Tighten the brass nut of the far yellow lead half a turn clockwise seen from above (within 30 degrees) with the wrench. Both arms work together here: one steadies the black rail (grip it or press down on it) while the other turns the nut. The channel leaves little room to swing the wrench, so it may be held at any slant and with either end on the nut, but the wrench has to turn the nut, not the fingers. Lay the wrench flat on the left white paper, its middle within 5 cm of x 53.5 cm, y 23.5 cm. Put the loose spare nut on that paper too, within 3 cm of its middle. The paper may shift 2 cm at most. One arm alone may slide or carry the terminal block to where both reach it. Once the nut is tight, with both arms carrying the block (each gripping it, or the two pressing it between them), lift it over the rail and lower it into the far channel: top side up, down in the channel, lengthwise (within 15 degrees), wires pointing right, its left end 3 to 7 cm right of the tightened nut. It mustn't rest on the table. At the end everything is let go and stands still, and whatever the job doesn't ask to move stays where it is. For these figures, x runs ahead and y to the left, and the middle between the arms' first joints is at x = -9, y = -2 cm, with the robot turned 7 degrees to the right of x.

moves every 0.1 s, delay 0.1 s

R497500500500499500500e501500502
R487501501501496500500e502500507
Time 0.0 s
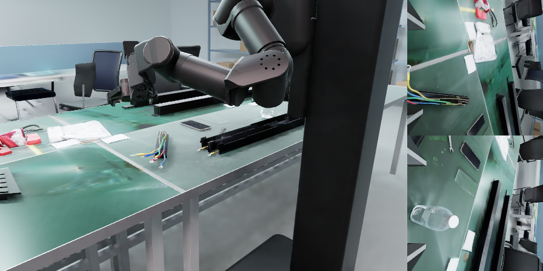C518 R598557652426558535542498591107e650541551 L444558502471558576594502535107e539530433

R472501500501492499500e505500514
R459502498502488499500e507500522
R449503495503485498500e508500527
R442506489503482497500e509498532
R438509481503480496500e509496536
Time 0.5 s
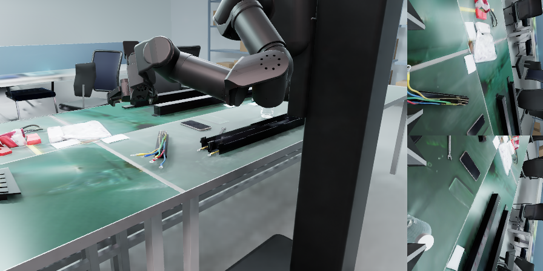C518 R580559650422559523524494597107e653541561 L444558502471558576594502535107e539530433

R437513472503478495500e509494539
R440517463502476494500e508492541
R448522455502476493500e508489542
R458528449502476491500e508486541
R470533444502476490500e506484540
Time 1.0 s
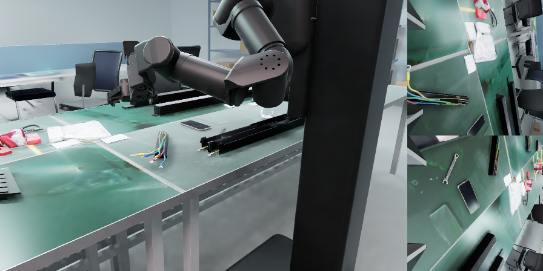C518 R552567633425566496484489598107e657537580 L444558502471558576594502535107e539530433

R482535444502478490500e505481537
R496538444501480489500e505480535
R508538447501481488500e504479532
R517536453501482488500e503479529
R522532459500485489500e502480525
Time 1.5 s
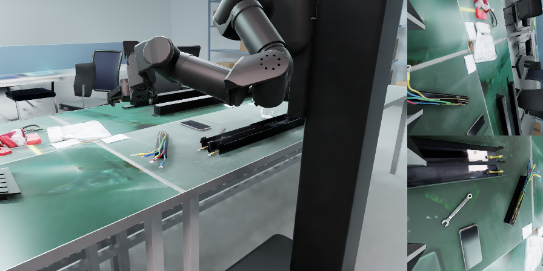C518 R549586605445580474448492585107e659527598 L444558502471558576594502535107e539530433

R525527467500488491500e502482520
R525522475501490492500e502484516
R520517483501493494500e501488512
R512509490500496496500e500493507
R505504496e500497503
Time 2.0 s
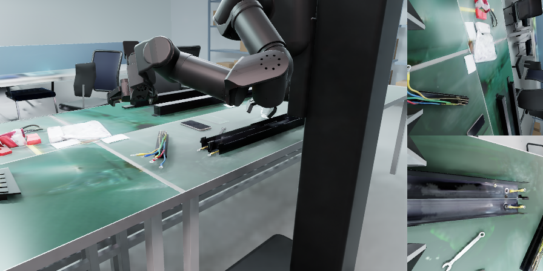C518 R560597592462586467433499575107e660519607 L444558502471558576594502535107e539530433

hold
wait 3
L500501502e499501501
L500504507501500499500e498503502
L500507515503501499500e496506505
L501511524505501498500e493510507
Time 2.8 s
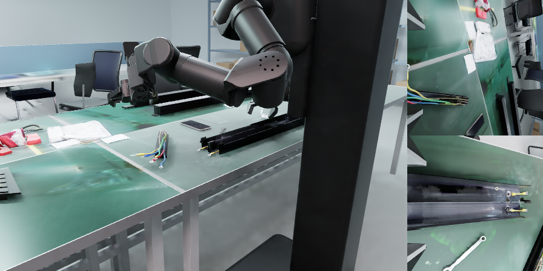C518 R560597592463587466433500574107e660519607 L444559504471557577594501535107e539531433

L502514532506501497500e491513510
L505516540506502497500e489515512
L507518547507503497500e487516514
L511519553507504496500e485518516
L515520559507505495500e484518519
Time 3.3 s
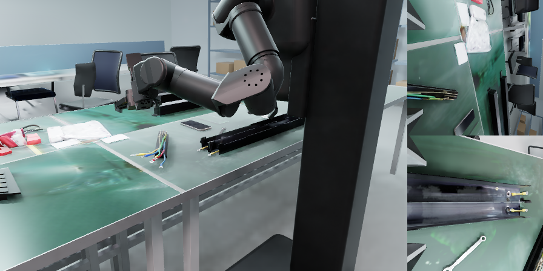C518 R560598592463587466433500574107e660519607 L446567523475550583594493532107e534538439

L519519565507506496500e482519521
L524519568506506496500e482518522
L531517570505507496500e481517524
L537516571504508496500e481516525
L542515570504509497500e480514526
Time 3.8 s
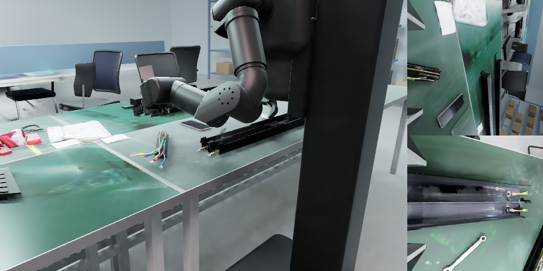C518 R560598592463587466433500574107e660519607 L456577556487543589596484522107e525546449

L547514567503510498500e480512526
L552514562501511499500e480511526
L555513557500511501500e480509526
L557513551499511502500e480507525
L558514544498511502500e481505524
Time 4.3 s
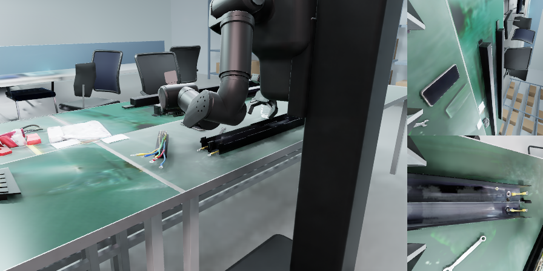C518 R560598592463587466433500574107e660519607 L480585587502541591598482506107e515552462

L557515536498510504500e482504523
L555516528498510505500e483502521
L552518521497510505500e483501519
L545519515497509506500e484500518
L541519509497509506500e486499516
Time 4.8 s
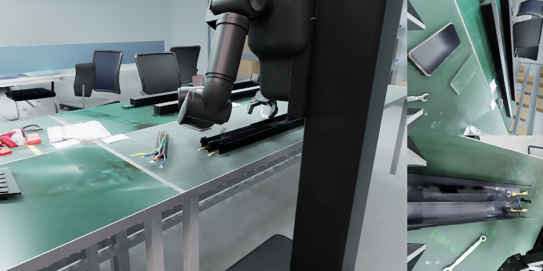C518 R560598592463587466433500574107e660519607 L506593603513545588599489491107e506554472

L535519504497508506500e487499514
L529517502497507506500e489499512
L523515500497506506500e490498510
L517513499498504505500e492498508
L511510498499503504500e494499505
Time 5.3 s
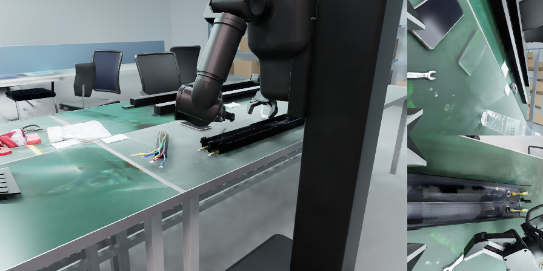C518 R560598592463587466433500574107e660519607 L521602606518551584598498480107e501553478

L507506498499502502500e496499503
L502503499e498499502
hold
hold
hold
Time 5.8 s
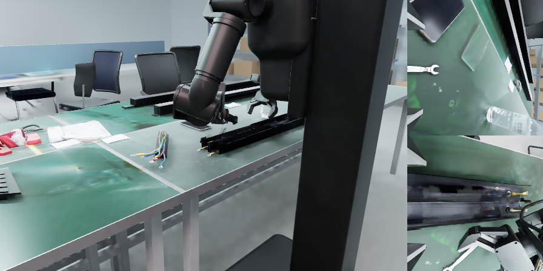C518 R560598592463587466433500574107e660519607 L524604605519553583597500478107e499553479

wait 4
R502503500500500500460 L500504500500501500460
R504506500500500500460 L500508499500501500460
R506507499500499500460 L500509498500501501460
R505507500500499500460 L501508499500501501460
R504507500500500500470 L502507499500500500460
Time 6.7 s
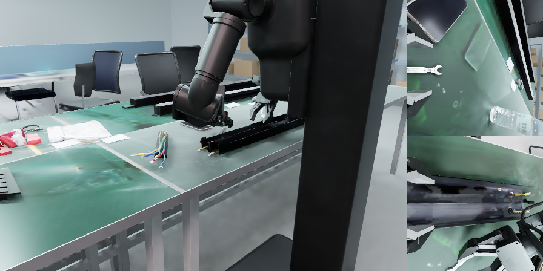C518 R562600592463587466432500574059e660518607 L524607605520553583597501477060e499553479

R503507499499500500482 L501506500500500500473
R502506498499499500495 L502505500500500500489
R501505498 L502504500
R500504498 L503503500
R500504498 L503503500
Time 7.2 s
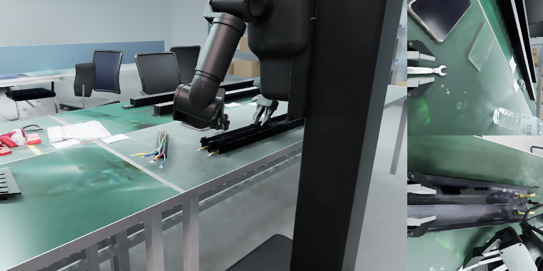C518 R563603592464587466432500573036e660518607 L523609604519553582597501477027e499553479

R500504499 L503503500
R499504499 L502503500
R499503499 L502503500
R499502499 L502502500
R499502499 L503501500
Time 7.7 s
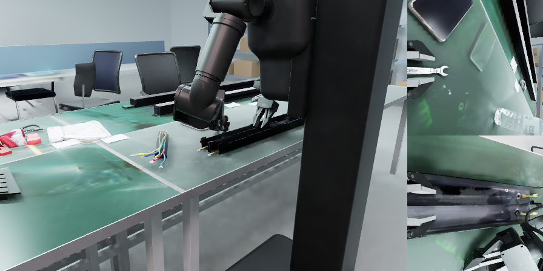C518 R563605592464587466432500573036e660519606 L523611604519553582597501477027e500553480

R499503499 L503501500
R499503499 L503502500
R499503499 L502503499
R498503499 L502504499
R498503499 L502504499
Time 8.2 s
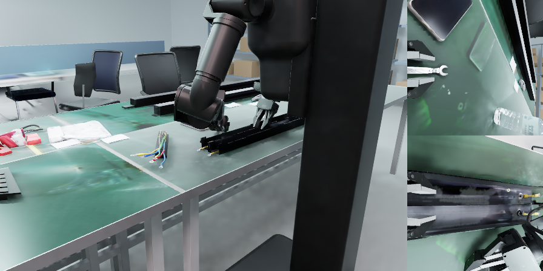C518 R563607592464587466432500573036e660520606 L524611605519553583597501477027e500554480

R499503498 L502505498
R499502498 L502505498
R499501499500500500464 L502505497499501500473
R499499499500500500464 L501505497499501500473
R499499499499500500477 L499505497499500500485
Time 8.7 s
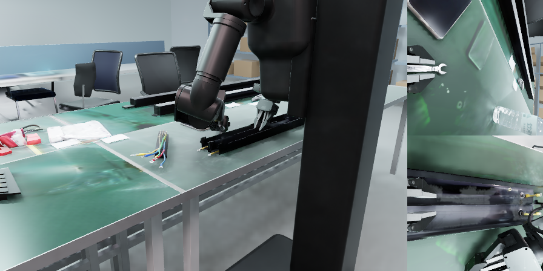C518 R563608592464587467432500573013e660521606 L524611605520552583597500476013e500554480

R499499498 L499505497499500500492
R499499497 L499505497499500500491
R499499498 L499505497498500501491
R500499498 L499505497
R500499498 L499505497
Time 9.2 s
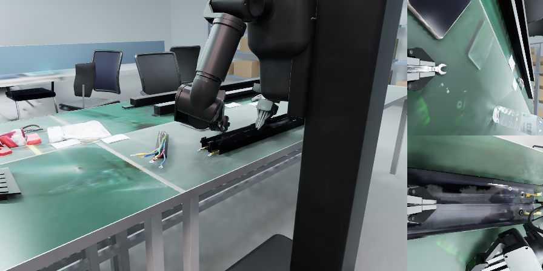C518 R563608593464587466432500573002e659521606 L524611605521552583597500476010e500554480

R499500498 L499505497
R499500498 L499505497
L499505497
L499505497
L499505497
L499505497
L499505497
L499505497
L499505497
L499505497
L499505497
L499505497
L498499495498499501491
L498494493496499501491
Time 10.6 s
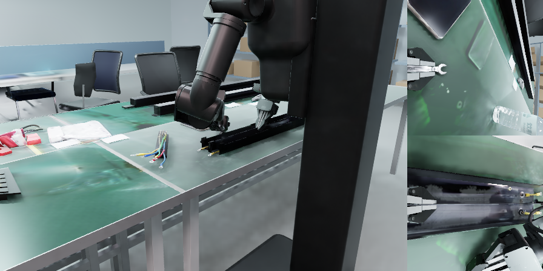C518 R563608593464587466432500573002e659521606 L524611605520552583597501476010e500554480

L499490492495500500491
L499486493495500501491
L498487496497499501491
L498486497497499501491
L498487494494499501491
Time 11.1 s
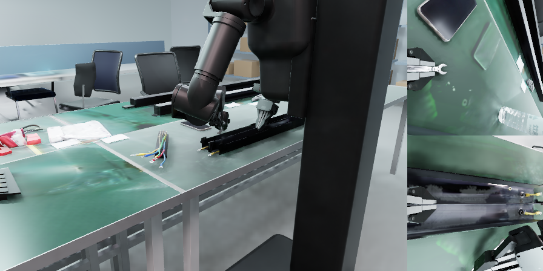C518 R563608593464587466432500573002e659521606 L524608600518561577597500477010e498552478

L499486496496500501491
L498485497497500501491
L497487494495499501491
L497487497496499501491
L498486497496499501491
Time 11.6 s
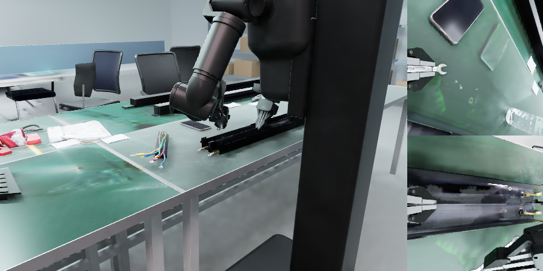C518 R563608593464587466432500573002e659521606 L523604595516570570598499478010e497552479

L499485495495499501491
L499486498497499501491
L499487497496499501491
L499487493494499501491
L499487498497500501491
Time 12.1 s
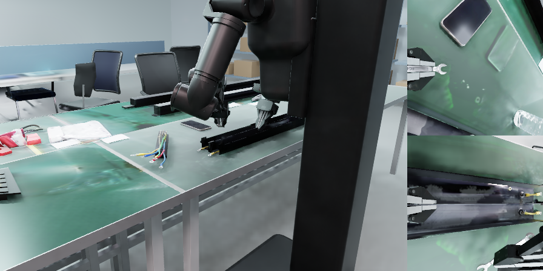C518 R563608593464587466432500573002e659521606 L522601591514578561598499480010e497553482

L498488498496500501491
L498488493493499501491
L499487499497499500491
L499489498497499500491
L498490492494499502491e493497516
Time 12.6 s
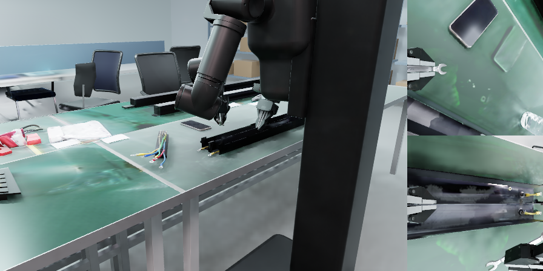C518 R563608593464587466432500573002e659521606 L521597587512584552598498481010e499554487

L499489498497499501491e488495514
L492491498495499502491
L494491492492499502491
L493493497495499502491
L494494495495499502491e484491512
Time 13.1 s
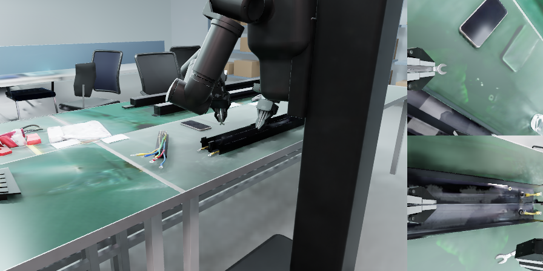C518 R563608593464587466432500573002e659521606 L521593583510590543598498482010e493551494

L497492490493499501491e485491514
L495493491491499502491
L496494491491499502491
L497495491492499502491e472479511
L496496489492499503491e469476509
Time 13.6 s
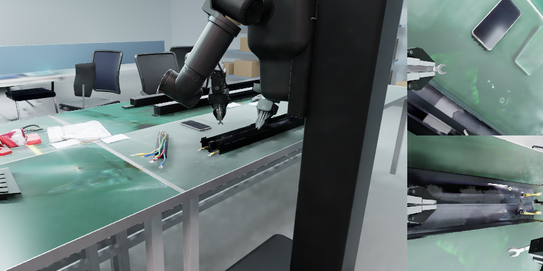C518 R563608593464587466432500573002e659521606 L520590577508595530599497485010e485546500

L494496489492500503491
L496497489493500502491
L496498489493499502491
L497498488492499502491e479477510
L497498488492500502491e477473511
